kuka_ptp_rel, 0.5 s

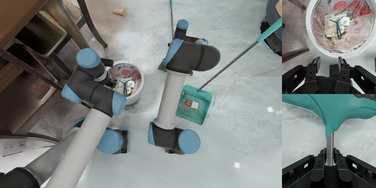R joints -193 -35 78 -132 -90 -192, 745 -237 48, -1 1 -100, 2 100 0, 16. L joints -204 -125 128 -94 -90 -14, 284 222 395, 2 -1 -100, -18 -98 0, 42. Camera -5 29 1139, 31 1 -95, 0 -100 -1

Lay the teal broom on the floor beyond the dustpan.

R: PTP_REL {A1 0.00, A2 0.63, A3 -0.02, A4 -0.60, A5 0.00, A6 0.00}
R: GRIP(0.0)
L: GRIP(41.7)
